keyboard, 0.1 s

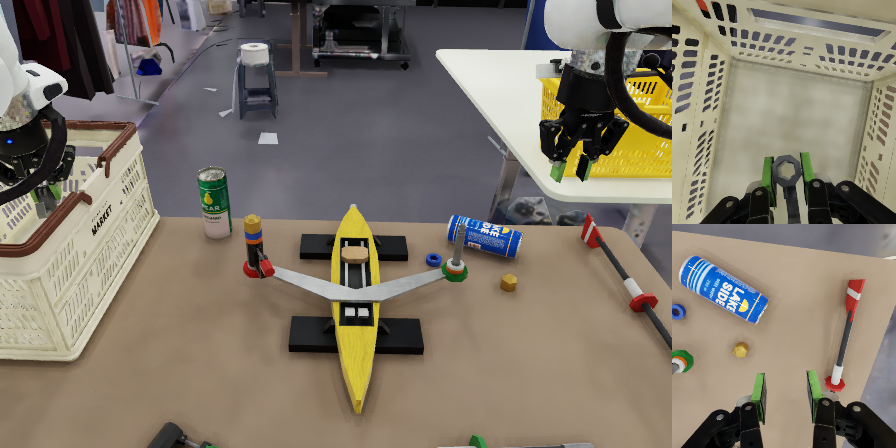R 388 392 740, 0 100 -1, 99 0 15, 41. L -483 442 743, -10 95 30, 96 1 27, 25. Camera 585, 1 56 83, 100 -2 0

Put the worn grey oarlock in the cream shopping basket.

R> x1 L> f14 x25
